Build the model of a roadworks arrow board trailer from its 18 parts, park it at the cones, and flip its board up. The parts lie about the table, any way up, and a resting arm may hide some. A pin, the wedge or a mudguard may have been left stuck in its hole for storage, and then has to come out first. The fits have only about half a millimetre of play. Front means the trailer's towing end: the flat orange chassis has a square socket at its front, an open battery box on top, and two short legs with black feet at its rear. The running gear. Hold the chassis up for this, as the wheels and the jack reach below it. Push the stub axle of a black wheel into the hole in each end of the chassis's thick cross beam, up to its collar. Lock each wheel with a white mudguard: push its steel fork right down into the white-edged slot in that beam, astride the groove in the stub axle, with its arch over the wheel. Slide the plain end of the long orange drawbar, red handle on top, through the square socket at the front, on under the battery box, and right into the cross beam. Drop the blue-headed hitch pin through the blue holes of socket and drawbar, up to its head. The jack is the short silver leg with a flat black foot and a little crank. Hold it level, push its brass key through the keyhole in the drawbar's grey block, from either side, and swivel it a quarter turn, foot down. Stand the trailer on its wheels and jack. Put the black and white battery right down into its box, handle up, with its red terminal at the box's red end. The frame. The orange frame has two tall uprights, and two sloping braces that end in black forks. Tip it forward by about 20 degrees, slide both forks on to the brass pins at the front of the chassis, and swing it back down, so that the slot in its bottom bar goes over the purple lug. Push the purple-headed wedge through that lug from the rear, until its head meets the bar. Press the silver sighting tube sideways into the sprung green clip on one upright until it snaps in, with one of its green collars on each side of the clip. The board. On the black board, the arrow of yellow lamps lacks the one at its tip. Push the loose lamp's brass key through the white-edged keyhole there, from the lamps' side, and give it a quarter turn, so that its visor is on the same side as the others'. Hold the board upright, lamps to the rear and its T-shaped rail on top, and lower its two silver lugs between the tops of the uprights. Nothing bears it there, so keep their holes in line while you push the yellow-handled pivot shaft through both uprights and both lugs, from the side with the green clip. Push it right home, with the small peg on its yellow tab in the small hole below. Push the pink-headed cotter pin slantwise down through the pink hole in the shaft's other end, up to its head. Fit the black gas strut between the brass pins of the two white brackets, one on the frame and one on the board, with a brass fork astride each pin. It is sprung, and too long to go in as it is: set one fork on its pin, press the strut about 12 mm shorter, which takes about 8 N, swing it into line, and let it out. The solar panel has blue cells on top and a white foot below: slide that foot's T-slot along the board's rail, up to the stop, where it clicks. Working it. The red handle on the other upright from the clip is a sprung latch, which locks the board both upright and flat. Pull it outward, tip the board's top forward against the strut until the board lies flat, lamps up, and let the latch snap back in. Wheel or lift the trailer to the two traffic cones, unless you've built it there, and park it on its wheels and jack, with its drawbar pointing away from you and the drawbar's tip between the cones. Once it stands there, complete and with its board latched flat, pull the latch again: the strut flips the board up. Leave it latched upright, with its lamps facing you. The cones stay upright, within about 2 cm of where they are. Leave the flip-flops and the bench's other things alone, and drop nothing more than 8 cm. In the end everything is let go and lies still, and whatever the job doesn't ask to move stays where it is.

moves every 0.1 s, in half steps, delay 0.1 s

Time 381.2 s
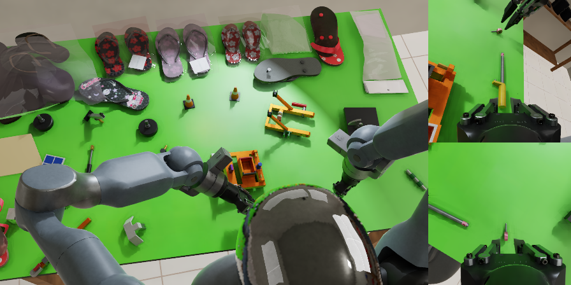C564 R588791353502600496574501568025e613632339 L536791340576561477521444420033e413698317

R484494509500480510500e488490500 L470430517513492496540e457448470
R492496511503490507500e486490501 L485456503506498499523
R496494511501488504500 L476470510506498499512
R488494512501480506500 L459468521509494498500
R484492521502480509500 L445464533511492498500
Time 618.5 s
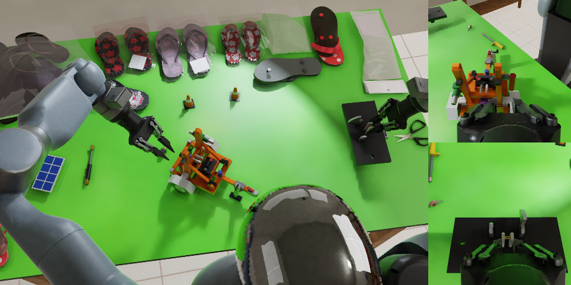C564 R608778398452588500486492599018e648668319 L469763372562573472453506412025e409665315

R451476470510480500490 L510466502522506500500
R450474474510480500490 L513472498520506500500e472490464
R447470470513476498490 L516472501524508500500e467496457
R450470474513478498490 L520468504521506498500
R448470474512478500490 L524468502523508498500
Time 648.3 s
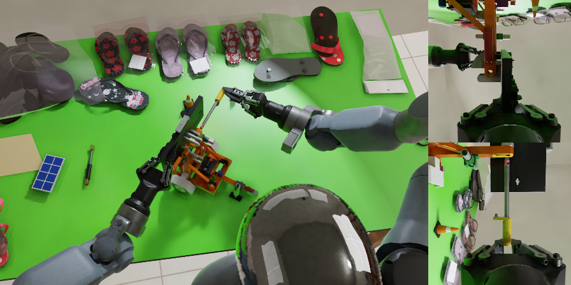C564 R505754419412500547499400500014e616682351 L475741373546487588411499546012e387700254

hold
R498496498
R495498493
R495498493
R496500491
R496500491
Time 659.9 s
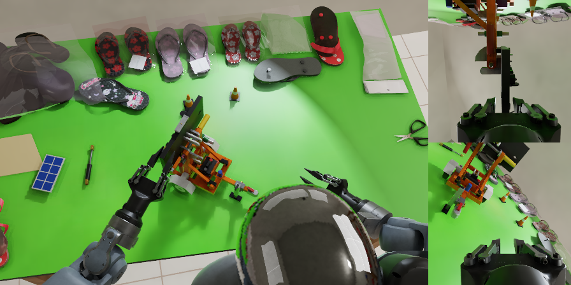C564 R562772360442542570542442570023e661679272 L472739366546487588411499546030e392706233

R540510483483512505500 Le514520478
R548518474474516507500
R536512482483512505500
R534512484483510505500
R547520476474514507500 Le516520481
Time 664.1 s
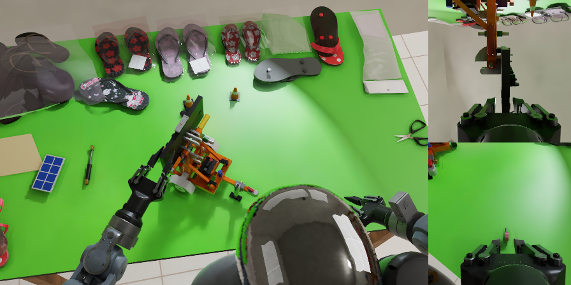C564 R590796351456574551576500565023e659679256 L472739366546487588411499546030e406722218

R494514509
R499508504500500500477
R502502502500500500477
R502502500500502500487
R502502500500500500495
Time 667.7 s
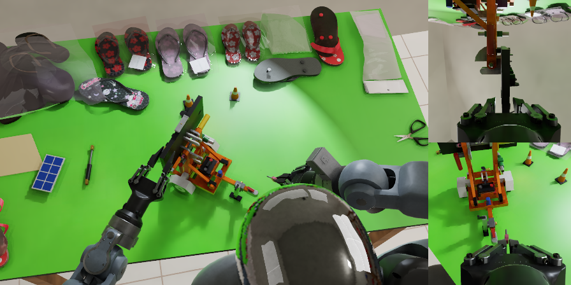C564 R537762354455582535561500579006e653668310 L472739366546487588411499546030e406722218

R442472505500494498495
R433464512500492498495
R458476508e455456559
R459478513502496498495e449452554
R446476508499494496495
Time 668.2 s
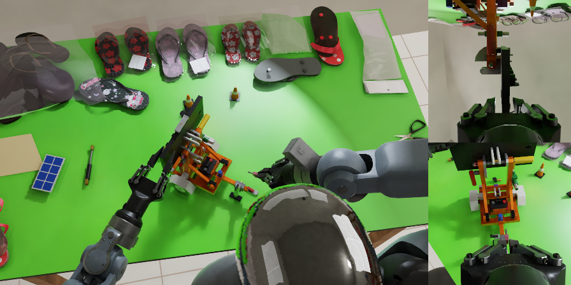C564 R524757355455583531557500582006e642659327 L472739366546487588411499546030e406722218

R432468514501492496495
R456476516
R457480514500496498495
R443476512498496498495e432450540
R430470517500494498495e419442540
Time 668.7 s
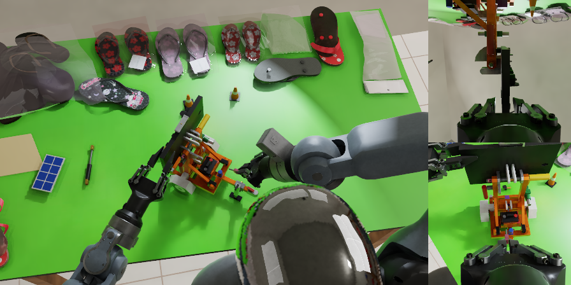C564 R510751356455585527553500585006e627651339 L472739366546487588411499546030e406722218

R457480514
R454484516500496500495
R444486514498494498495
R442484516500494498495e431462520
R453488514e441462511
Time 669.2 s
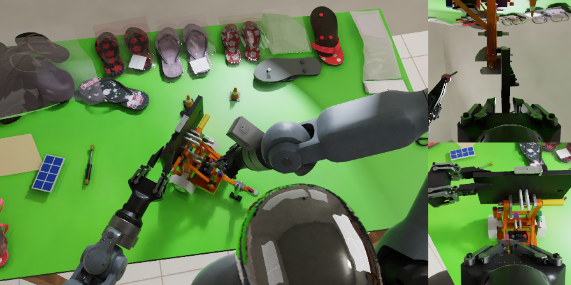C564 R496747358456586524548500588006e612642346 L472739366546487588411499546030e406722218

R473492513500498498495
R481502513
R479506514
R478508510
R482506509e473484503
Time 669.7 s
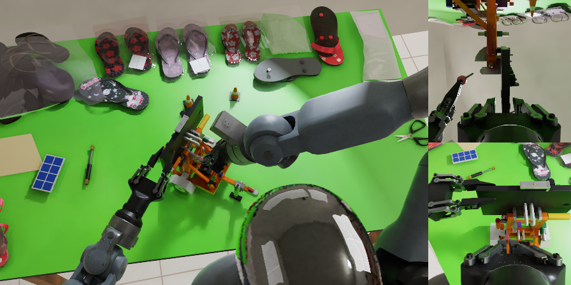C564 R491747361457587524547500588006e603638348 L472739366546487588411499546030e406722218

R486506508e474480499
R490504510
R490504508
R488504508
R487506506
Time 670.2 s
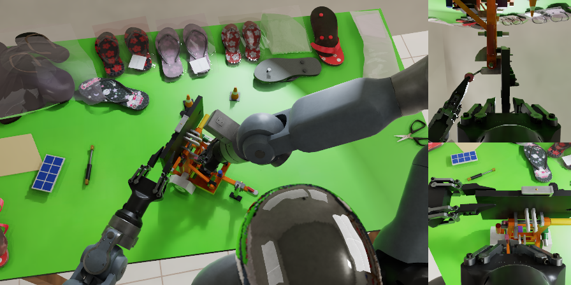C564 R488749362457587524547500588006e598636349 L472739366546487588411499546030e406722218

R491504504e486490499
R496500501e491488496
R499498504
hold
hold
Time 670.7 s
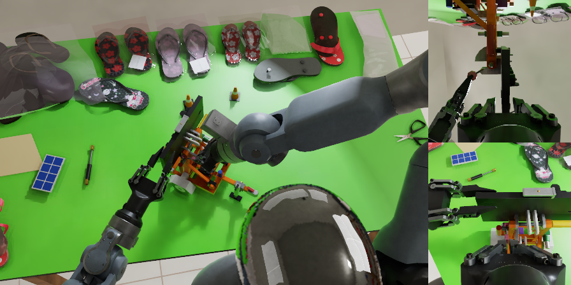C564 R487749362456587523547500588006e596636349 L472739366546487588411499546030e406722218

hold
R495500505
R493504505
R491506506502500502495
R491506504
R493508505
R491508504
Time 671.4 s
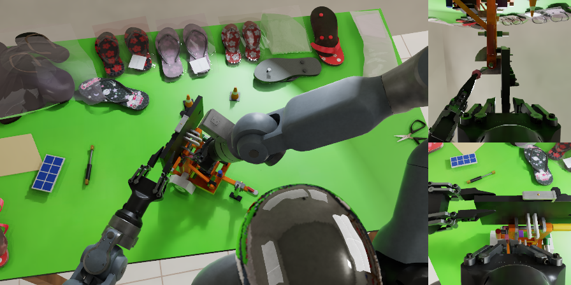C564 R485750364456586524547500588006e595636350 L472739366546487588411499546030e406722218

R489508504
R491506504
R493502503
Re494492497
hold
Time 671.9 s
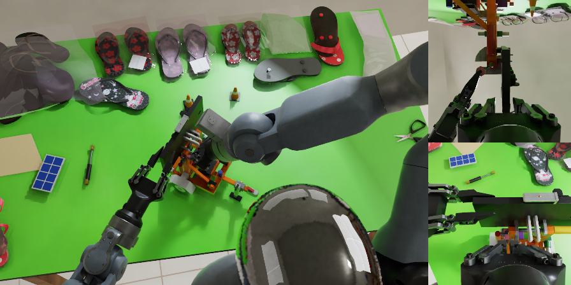C564 R483751364456586524547500588006e593637350 L472739366546487588411499546030e406722218

hold
hold
hold
R496502501
R491506504
R491506504
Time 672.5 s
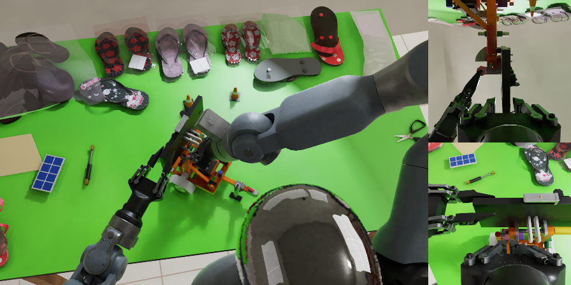C564 R483752365456586524547500588006e592636350 L472739366546487588411499546030e406722218

R491506504
R491506504
R493504503
R496502501
hold
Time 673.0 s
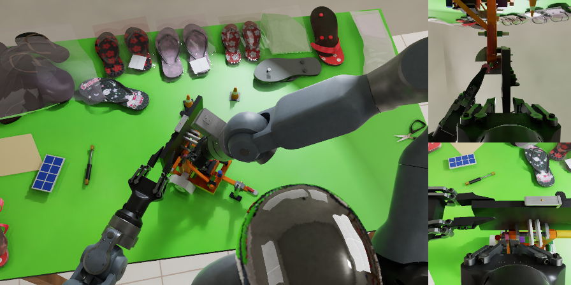C564 R481753366456586524547500588006e590637351 L472739366546487588411499546030e406722218

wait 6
R500502500498500500519
R500500500498500500519
R502500500500500500515
hold
hold
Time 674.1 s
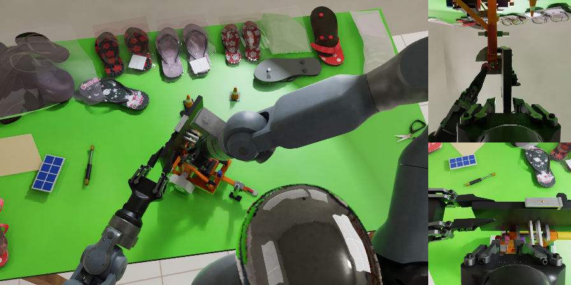C564 R481753366455586524547500588023e590637351 L472739366546487588411499546030e406722218

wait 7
R502492498
R505486497
R509472494
R512462492 Le516514491
R523474484501498516500 Le521518488
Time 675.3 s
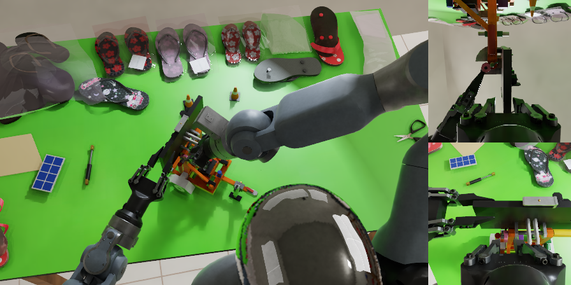C564 R483748365456586524547500588023e597637349 L472739366546487588412499547030e406722217

R535492474500496531500
R552512459496496532500 L498470500496498499500
R551510455498496530500 L496442499494498501500
R535510466497498518500 L503444496
R537510464496496522500 L477468492485494503500
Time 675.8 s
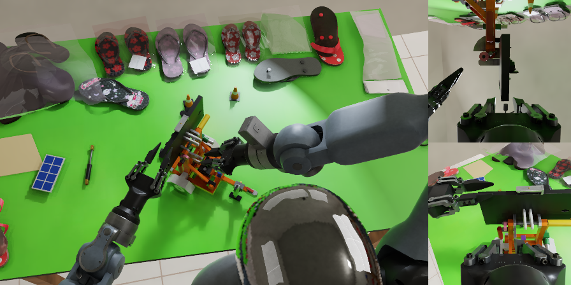C564 R493747359435572524543510589023e621645341 L471731366545489588411500546030e405717215

R545502468502496533500 L445482490471486505500
R556514462497498528500 L444488485474490507500
R546510462496496524500 L446516484477492506500
R540506473498498522500 L441528487479490504500
R539508475498500522500 L443530489481490505500
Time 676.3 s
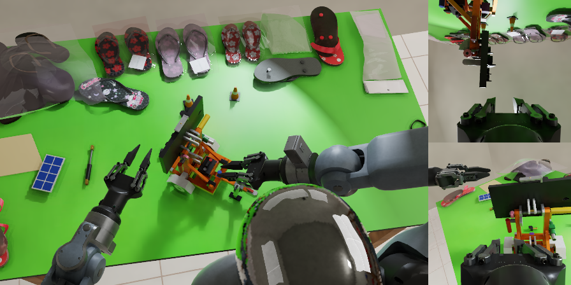C564 R504747352418552522536518592023e640657327 L455733363535513593406506535030e402704209

R537506474500498522500 L441536489481492505500
R541508477498498522500 L439540491481492503500
R528508491498500512500 L458526494489494502500
R528508491500502512500 L460528495489494502500
R532502482502498521500 L450540493485492503500
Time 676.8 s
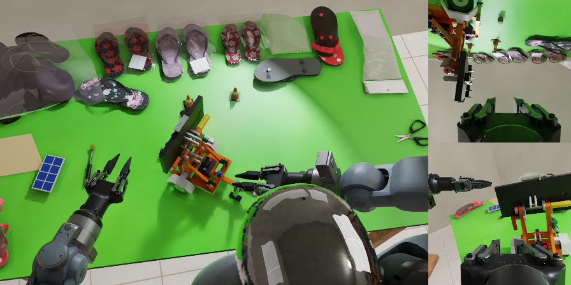C564 R511746347409537520530523593023e651665314 L443741361529527592404508528030e404701205

R542512479498498520500 L438546493483492505500
R528512493498500510500 L460528495489494502500
R528510493500500512500 L462530497489494502500
R532502483502498521500 L452544493485494503500
R542514483498500520500 L440550493483492505500
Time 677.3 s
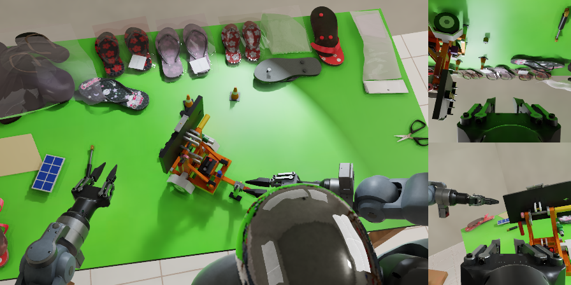C564 R519746342404520519524527593023e655670307 L431751360523539589403508522030e403699205

R526512491498500510500 L462532495489494502500e488484508
R524512492500500510500e503516494 L464532497489494502500e485484514
R527504487500498520500e499520506 L456548496485494503500
R535514486500498520500 L444554496483492503500
R522514492500498510500 L464534497489494502500
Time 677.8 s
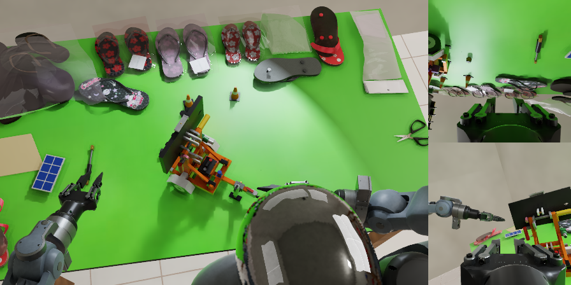C564 R526746338402503517517530594023e655674306 L420762358517550585402508515030e400696209

R509512498 L465536500489494502500
Re507510485 L462550499485494503500
Re507512483 L449560499483492505500
L470538498489494502500
L473540501489494502500
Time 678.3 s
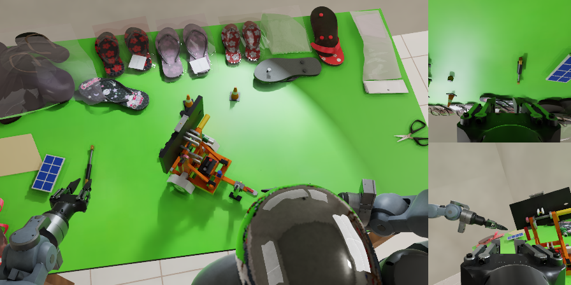C564 R527747338401502517517530594023e655676306 L411772358511560580401507509030e395693215

L471552505486494501500
L467554504485494503500
L471542503487494504500
L484534507491496502500
L492528513
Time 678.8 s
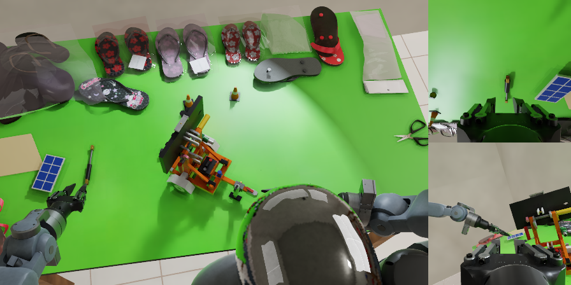C564 R527748338401503517517530594023e655676306 L406783360507568573400506504030e390688226

L494526511496498501500e477454561
L495522507e478446565
L497514507
L496516501496500501500
L493514503
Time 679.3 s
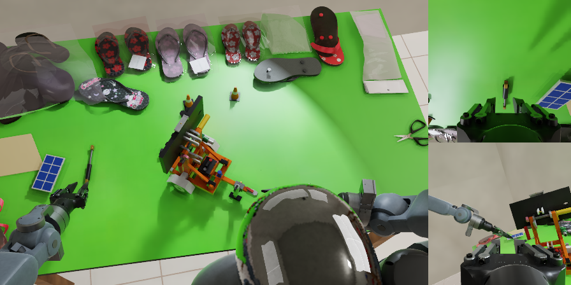C564 R527748338401503517517530594023e655676306 L405788363506569572400506503030e385677241

L496514501
L496518499496498501500
L497512504
L499506504
L496504497
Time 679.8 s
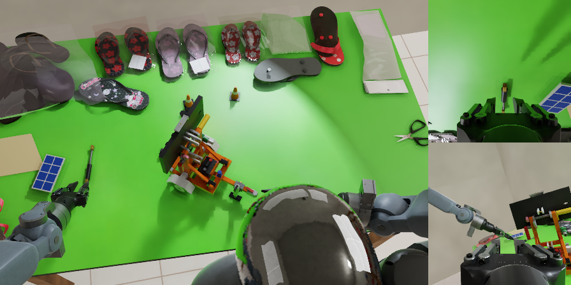C564 R527748338401503517517530594023e655676306 L405791363505571570400505502030e384670251

hold
hold
hold
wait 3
L500510510
L501518518
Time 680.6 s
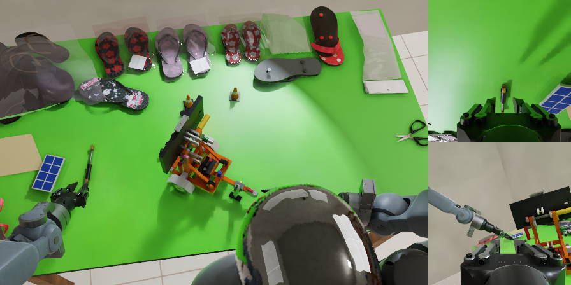C564 R527748338401503517517530594023e655676306 L404791364505571571400505501030e384669255

L502522523
L502524521498500502500
L503528525
L502530531
L500524520
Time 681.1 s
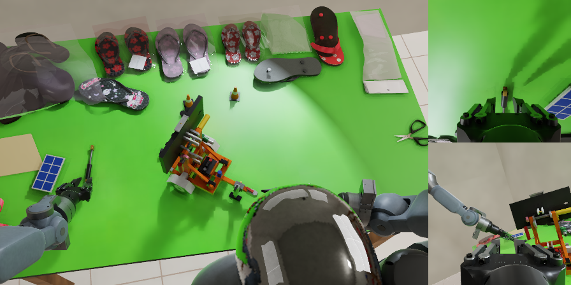C564 R527748338401503517517530594023e655676306 L405797371504571570400505502030e385667268

L499514514
L501506508500500500470
L501502504500502500470
L502500500500500500482
L502500500500500500489
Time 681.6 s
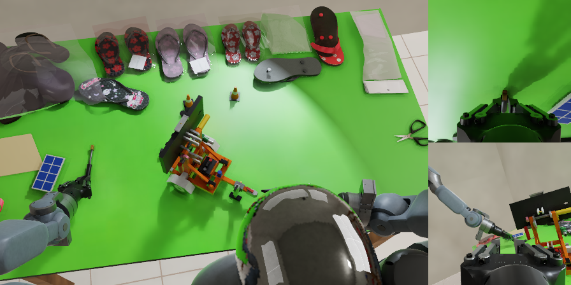C564 R527748338401503517517530594023e655676306 L405799372504571570400504502013e386668273

L504500501500500498489
L504500501500500498489
L502492500
L502484500
L502460502
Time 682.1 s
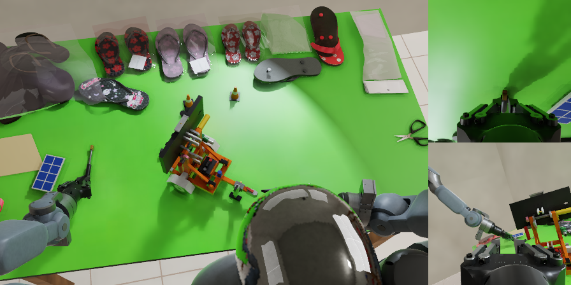C564 R527748338401503517517530594023e655676306 L405798372504571570400505502013e386668271

L504440503
L505456505
L507484505
L502502498
hold
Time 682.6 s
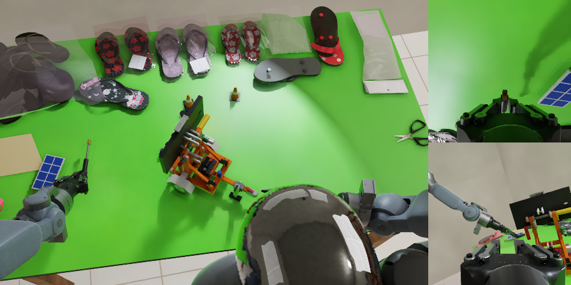C564 R527748338401503517517530594023e655676308 L405791372504571570400505502013e385666263

hold
R481500505 L517496473493492497490
R462500507 L532492447485482495490
R455496502 L544488449485484491490
R464496499 L554480459487484492490
R469498500e490512519 L554476459487482494490
R471498501e491512515 L567476459487484492490
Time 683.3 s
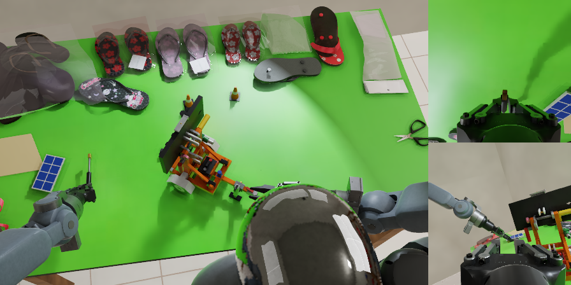C564 R519748340402503517517530594023e652678314 L413788359497581559402508483013e384666256

R482498499 L564476463487484492490
R491498494 L567472468487484492490
R497498495 L569468470487484494490
R496498497 L546478484493492497490
R496498497 L546482484493492495490
